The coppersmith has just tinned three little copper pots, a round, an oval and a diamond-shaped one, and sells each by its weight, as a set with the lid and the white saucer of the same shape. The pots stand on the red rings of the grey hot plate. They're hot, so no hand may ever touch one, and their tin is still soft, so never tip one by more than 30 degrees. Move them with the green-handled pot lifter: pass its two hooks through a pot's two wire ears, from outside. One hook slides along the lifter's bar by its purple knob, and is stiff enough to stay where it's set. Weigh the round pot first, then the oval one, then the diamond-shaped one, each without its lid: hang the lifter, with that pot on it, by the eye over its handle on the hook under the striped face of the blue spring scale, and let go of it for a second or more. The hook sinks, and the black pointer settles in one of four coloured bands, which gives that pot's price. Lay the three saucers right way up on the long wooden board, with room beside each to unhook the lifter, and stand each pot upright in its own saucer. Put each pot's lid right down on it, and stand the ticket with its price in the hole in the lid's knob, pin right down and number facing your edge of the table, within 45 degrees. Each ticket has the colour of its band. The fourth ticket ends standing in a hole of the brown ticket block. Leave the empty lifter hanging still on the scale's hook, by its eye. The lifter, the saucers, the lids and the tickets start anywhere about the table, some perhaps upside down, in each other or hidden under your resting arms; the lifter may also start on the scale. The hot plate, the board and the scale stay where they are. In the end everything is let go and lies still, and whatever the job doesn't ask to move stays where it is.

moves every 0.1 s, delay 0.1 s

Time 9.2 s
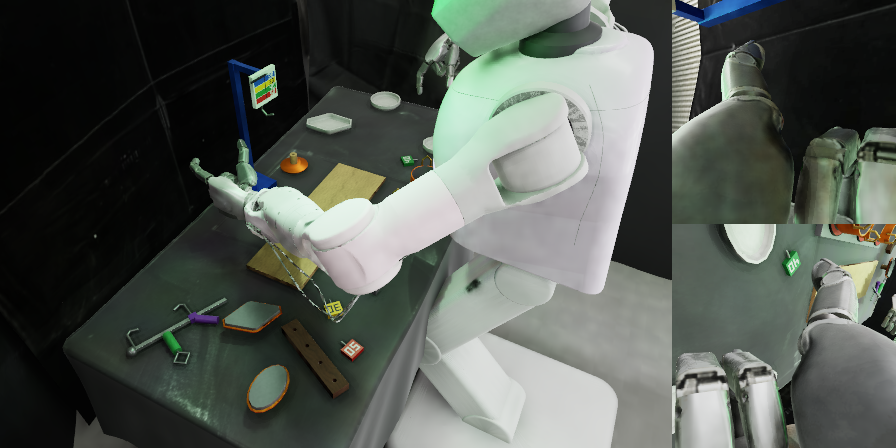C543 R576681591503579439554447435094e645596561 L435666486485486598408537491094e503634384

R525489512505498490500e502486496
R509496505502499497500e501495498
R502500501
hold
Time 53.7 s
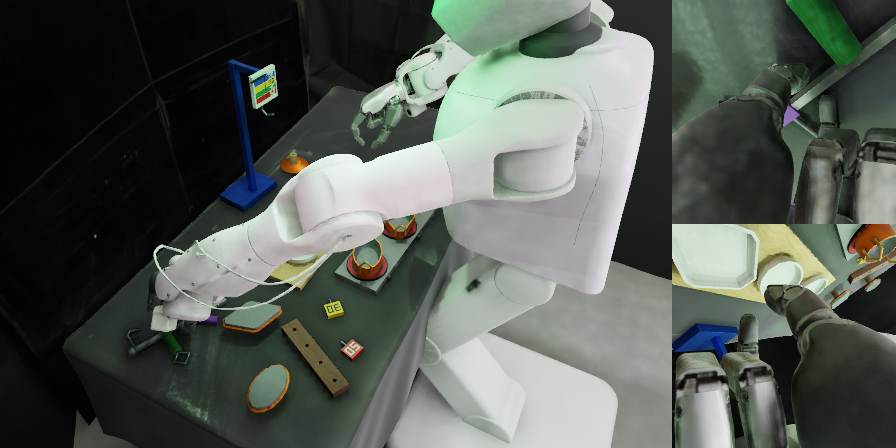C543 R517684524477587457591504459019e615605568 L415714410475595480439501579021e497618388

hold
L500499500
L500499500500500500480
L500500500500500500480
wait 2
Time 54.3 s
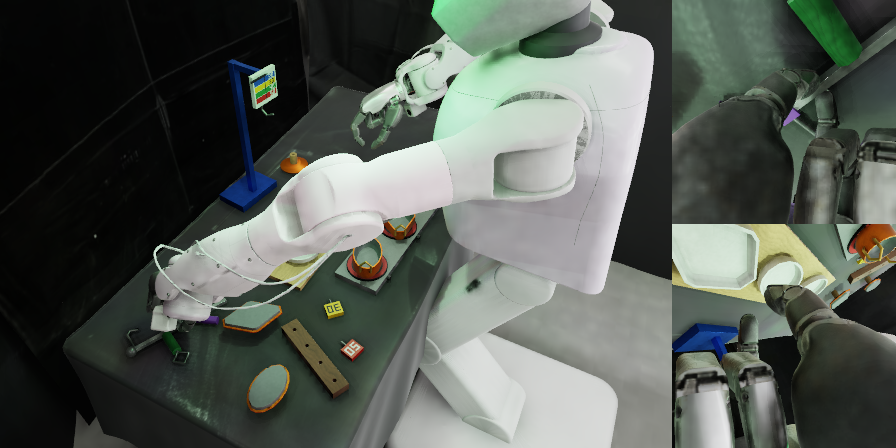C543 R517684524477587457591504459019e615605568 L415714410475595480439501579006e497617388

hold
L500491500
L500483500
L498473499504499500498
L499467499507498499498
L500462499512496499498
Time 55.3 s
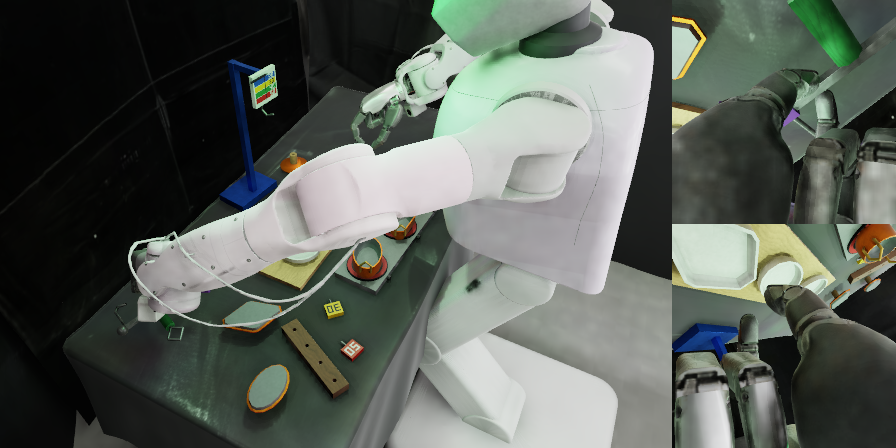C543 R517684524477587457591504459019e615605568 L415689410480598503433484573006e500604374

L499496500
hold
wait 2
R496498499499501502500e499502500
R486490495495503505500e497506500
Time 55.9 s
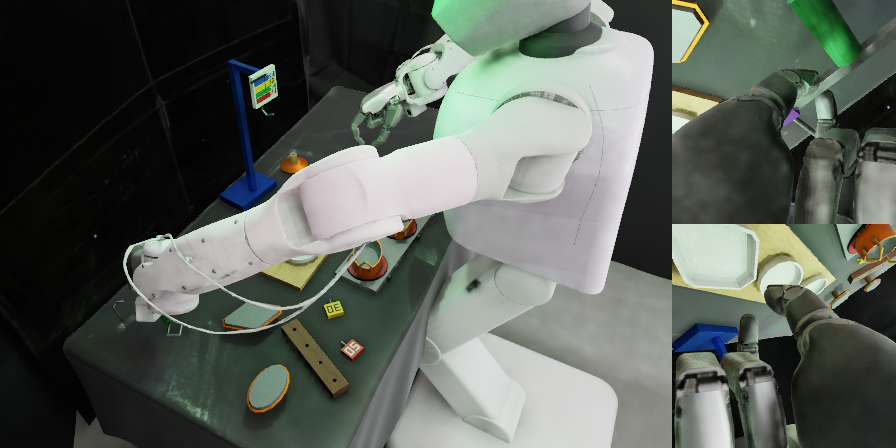C543 R517684524477587457591504459019e615606568 L415687409480598507432482571006e500603372

R474481492491507509500e493511499
R464473491487510513500e491516499
R461468493484513515500e491520498
R463467498483514514500e492523497
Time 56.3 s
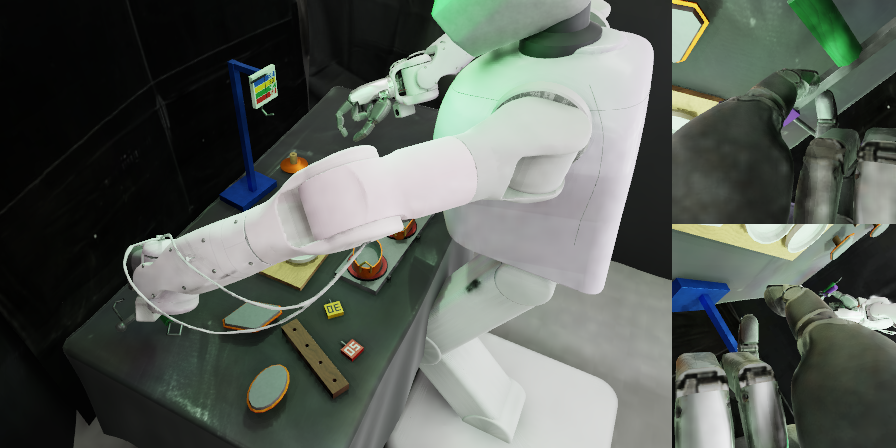C543 R504674522457574448584511447019e612611568 L415687409480598507433481571006e500603372

R467469505482515513500e494523496
R474474510484515511500e496521496
R482480512488512508500e498517496
R490490509492508505500e499511497
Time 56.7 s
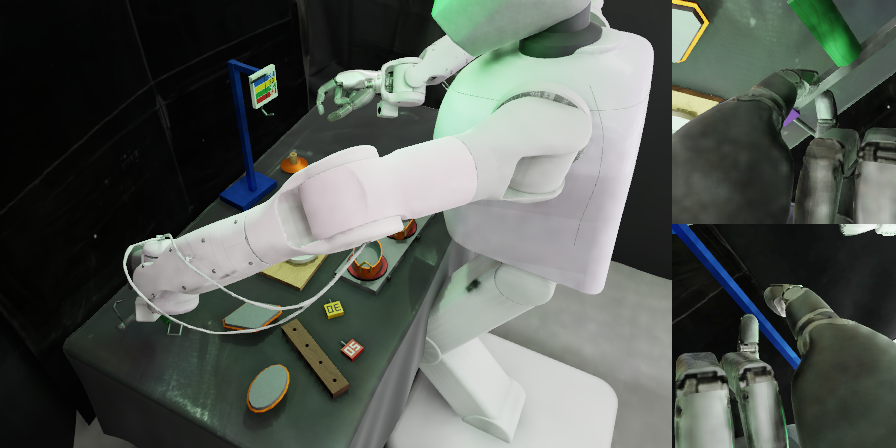C543 R491661525433551445568511427019e610620567 L415687409480598507433481571006e500603372

R497497503497503502500e499504499
hold
hold
hold
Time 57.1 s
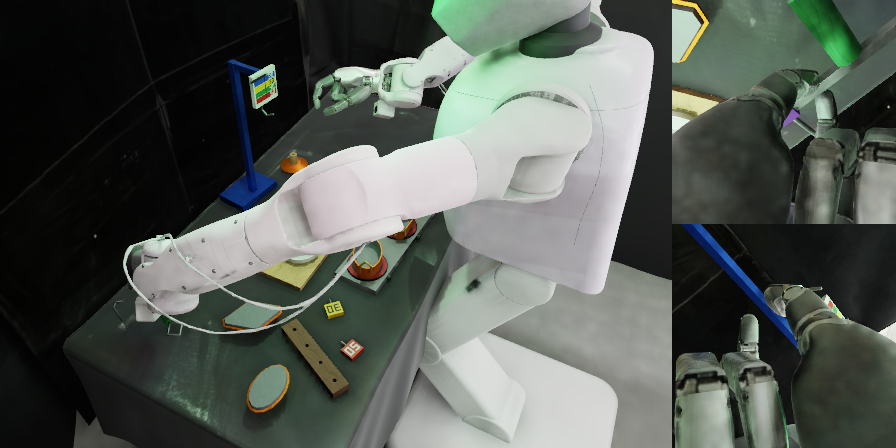C543 R489659526429546447564509423019e610622566 L415687409480598507433481571006e500603372

hold
L501500504501500500498e500501501
L501500518505499500498e499503502
L501500536511498500498e497506505
L504500552516497499498e496510508
L507498565520495497498e496512510
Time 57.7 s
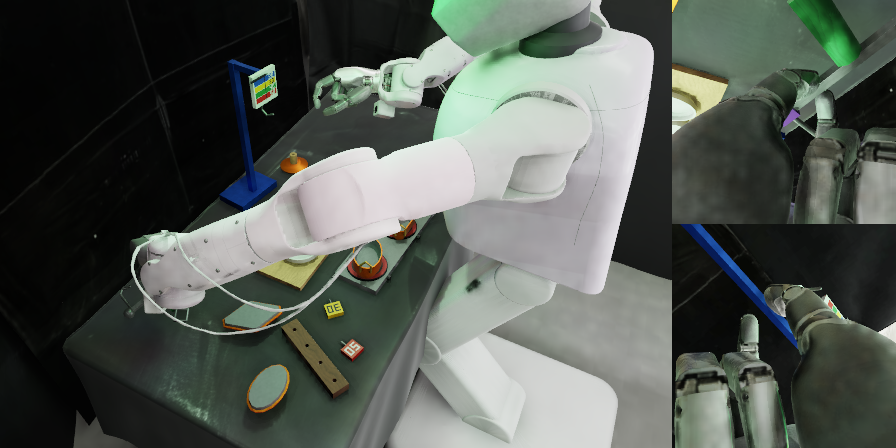C543 R489659526429546447564509424019e610622566 L416686421481596519431473567006e500605374

L510495575524492495498e496515511
L514492580527490493498e497518512
L518490581529488490498e497521513
L521489578530486485498e498524515
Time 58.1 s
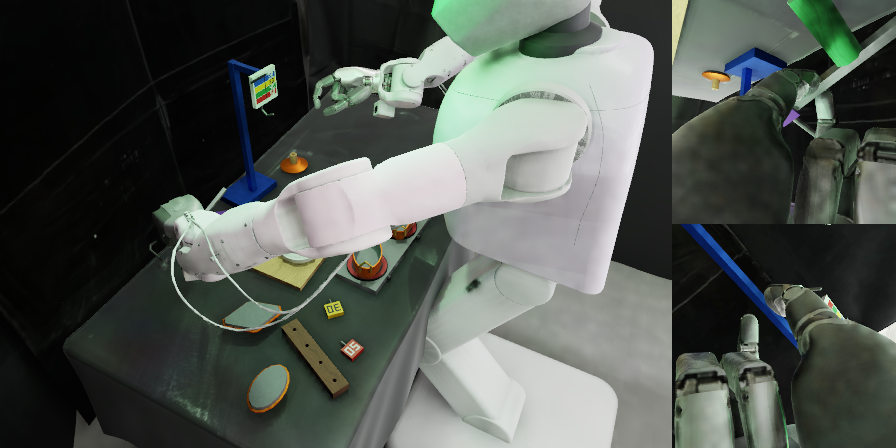C543 R489659526429546447564509424019e610622566 L421683454485584552420459543006e498612379

L523487574530484480498e500526515
L525487567530483476498e502528514
L526488559530482472498e504530514
L528493550527482468498e507531513
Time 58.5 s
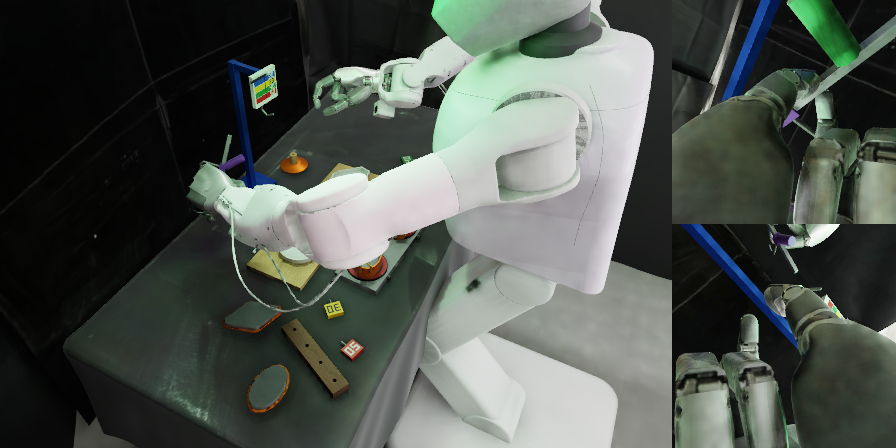C543 R489659526429546447564509424019e610622566 L432678484491556582403478504006e499623385

L530496543525483464498e509531512
L531499536523484461498e511531511
L532501530521486460498e513530510
L534501525519488460498e515529508
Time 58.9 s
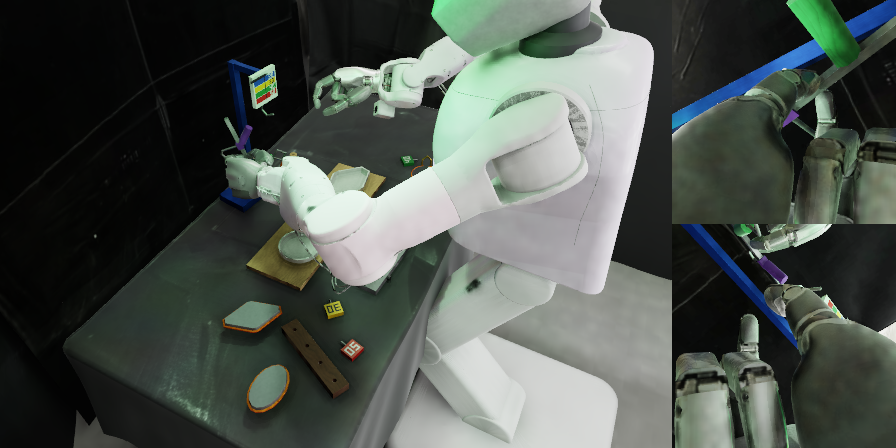C543 R489659526429546447564509424019e610622566 L445676502491528596409537480006e503636390

L534500521517491461498e516527507
L534499517516493463498e516525506
L532497514515495466498e516522504
L529495511513497470498e515519503
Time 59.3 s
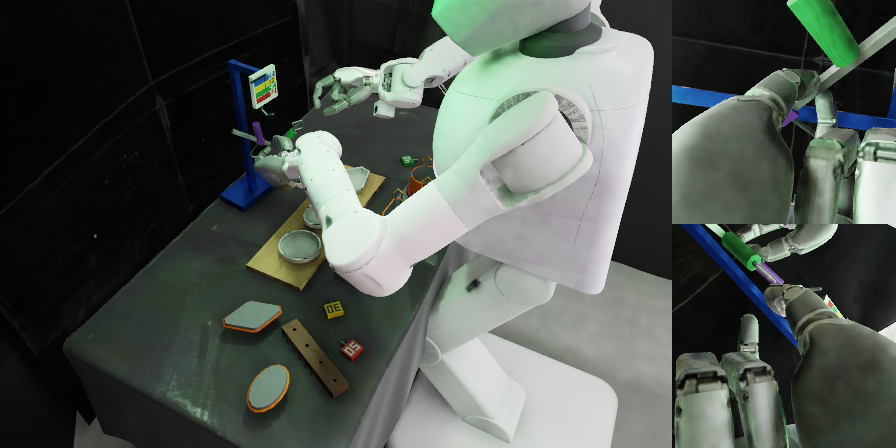C543 R489659526429546447564509424019e610622566 L460675510488509599449585486006e510648392

L524493507510498475498e513515502
L520493505508499480498e511512501
L514494504507500486498e508509501
L508497502504500492498e505505500
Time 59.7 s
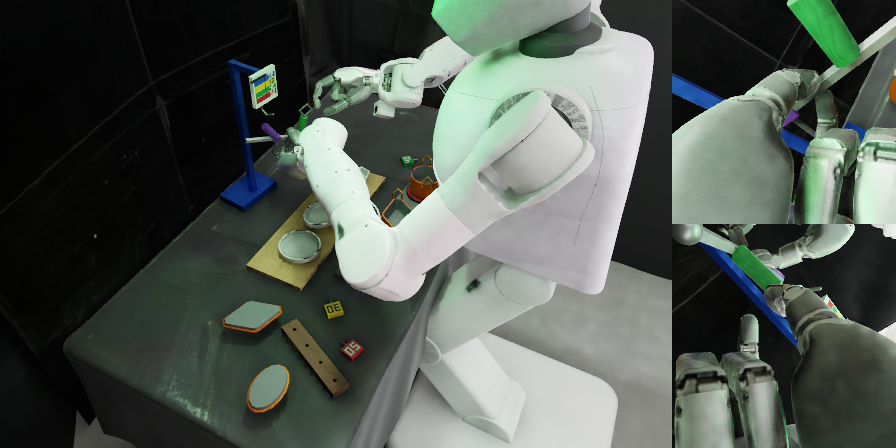C543 R489659526429546447564509424019e610622566 L470672513486500599483598498006e515654393

L504499501e502502500
hold
hold
hold
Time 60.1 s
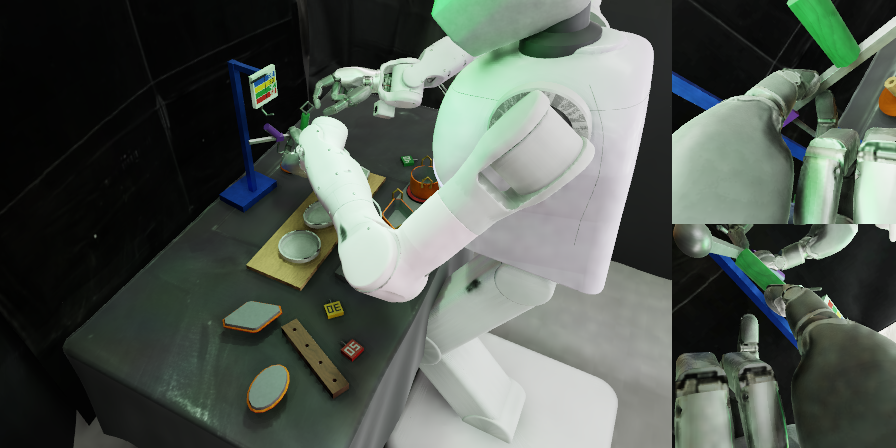C543 R489659526429546447564509424019e610622566 L472671514486498599487599500005e516655394

hold
R497502498501500500506
R494504495502500501506
R492505493502500501510
R491506493502499501509 Le491491496
R491506493503499502511 Le490489496
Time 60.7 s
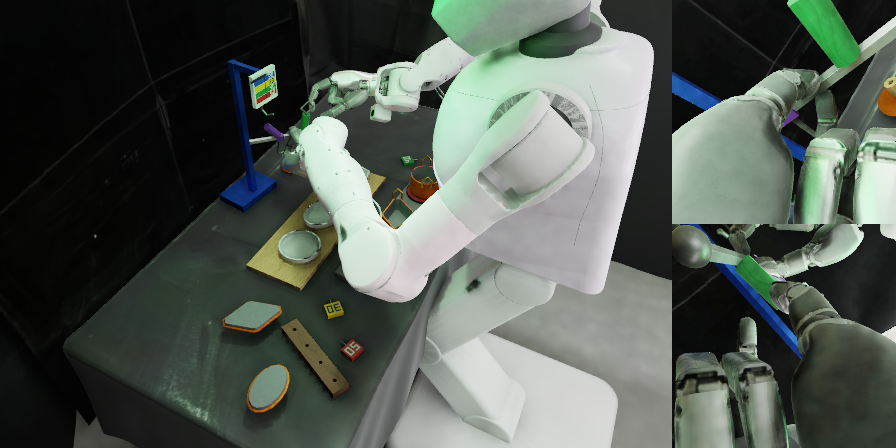C543 R487661524429547447564512424029e607623565 L472671514487498599488599500005e516655393

R491506492503499502508 L498499499
R491506492502500501507
R492506493501500500505
R492506493 Le492490496
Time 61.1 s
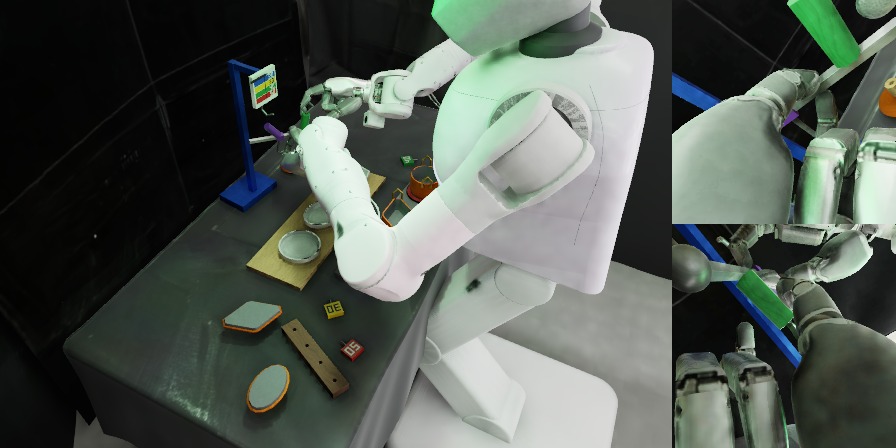C543 R483663521428547448564516425039e602626564 L472671514487498599487599500005e514653393

R492506494e494512494 Le491489496
R493505495e496512495
R495506495
R497502497500500500460
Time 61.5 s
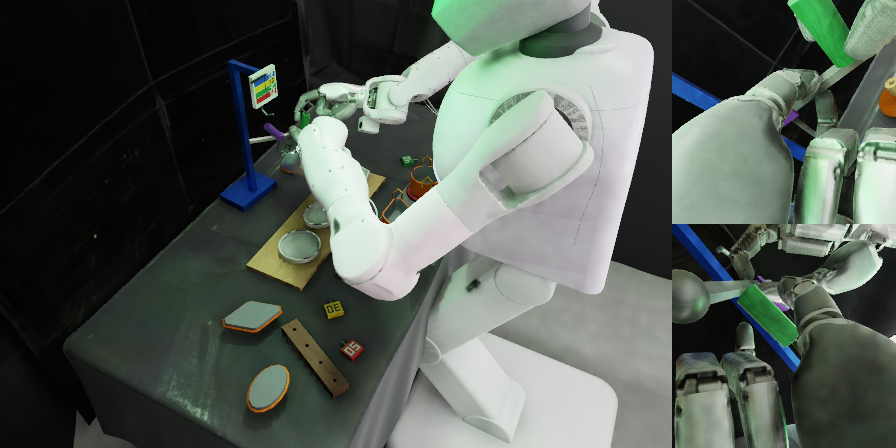C543 R479665519429547448565516425041e599629562 L472671514486498599487599500005e512651392

R499500499500500500460
R500500500500500500486
R500501500500500500486
R500501500500500500486
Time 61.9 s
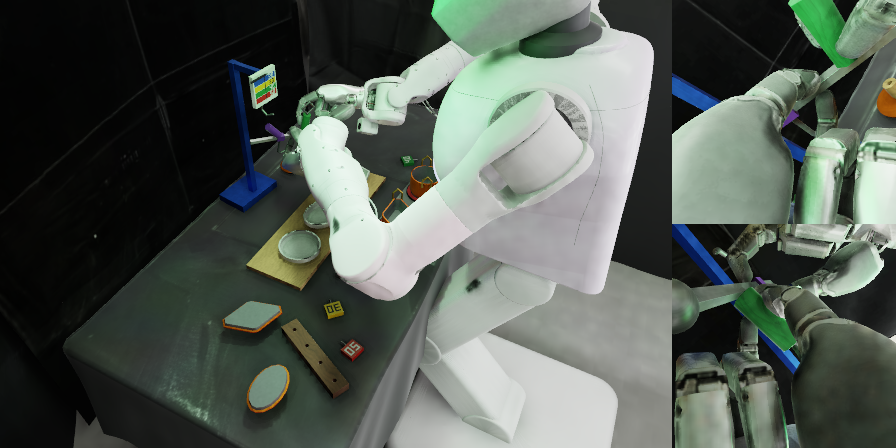C543 R479666518429547448565516425017e598630562 L472671514487498599488599500005e512650392

L499500499500500500526
L499500500500500500526
L500500500500500500515
hold
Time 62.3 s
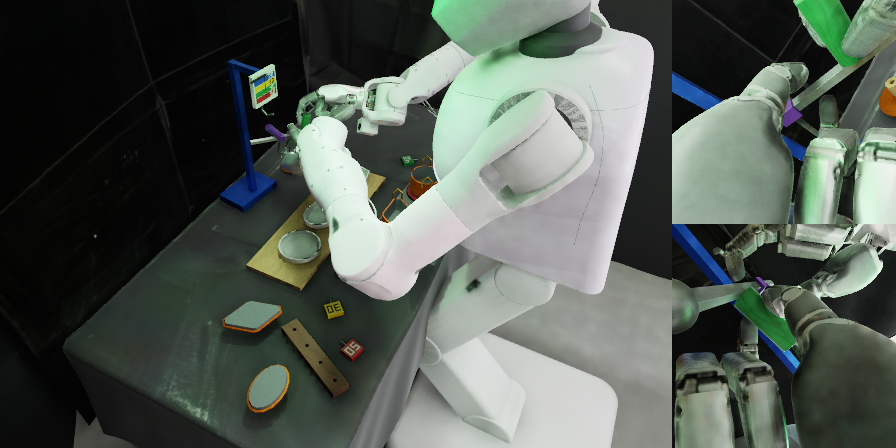C543 R479666518429547448565516425017e598630562 L471671514486498599487599500025e512650392

hold
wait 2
R500494500 L503496494
R500489500 L505491488
R499490501 L505491487500500501500
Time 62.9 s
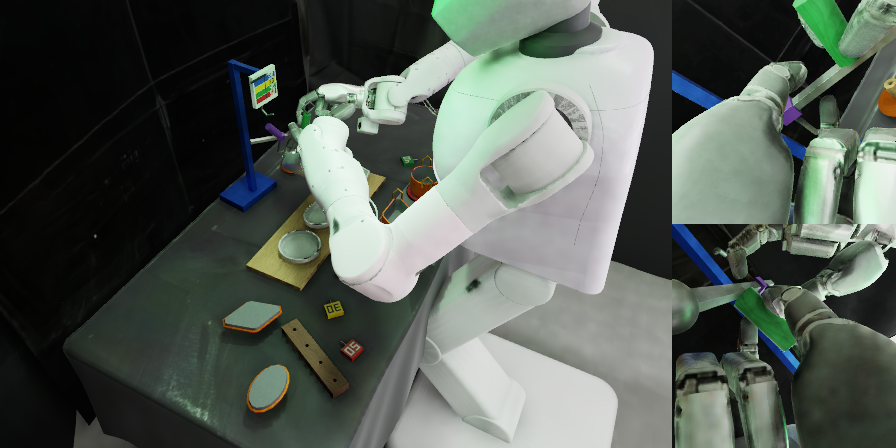C543 R479664518429547448565516425017e599629562 L472670512487498599487599500026e511649390

R500493501 L504492489500501502500e496491486
R500494500 L504492490e496490487
R500494500 L504491490500500503500
R500494500 L504493490
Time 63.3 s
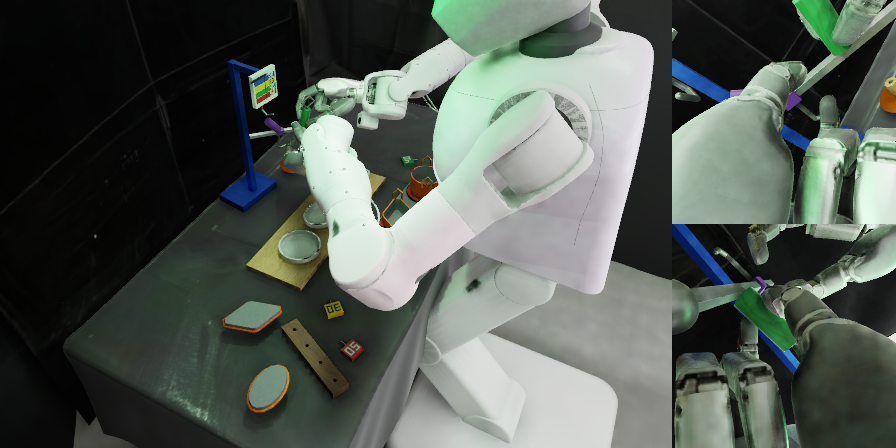C543 R479661518429547448565516426017e599628563 L475666507488498599485599501026e511647384

R500495500 L504493490500500503500
R500497500 L505492490500501504500
R500497501 L505492491500501504500
R500497500 L505493492501501503500
